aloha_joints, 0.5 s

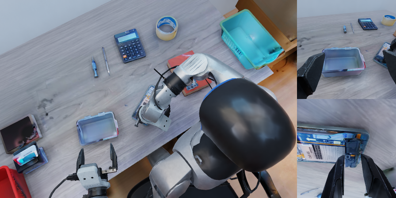R joints -92 -4 95 8 -33 -18 61, 207 96 25, 22 13 -97, -54 84 -1, 22. L joints 16 19 74 -39 -20 48 -85, 166 274 161, 89 -40 -24, -39 -92 6, 82. Camera 47 167 791, 26 -16 -95, -54 -84 0
[0.283, 0.323, 1.296, -0.686, -0.351, 0.830, -1.482, 1.00, -1.602, -0.066, 1.653, 0.146, -0.570, -0.314, 1.067, 0.27]

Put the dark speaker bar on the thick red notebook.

[0.283, 0.323, 1.296, -0.686, -0.351, 0.830, -1.482, 1.00, -1.685, -0.175, 1.565, 0.006, -0.464, -0.335, 1.146, 0.07]
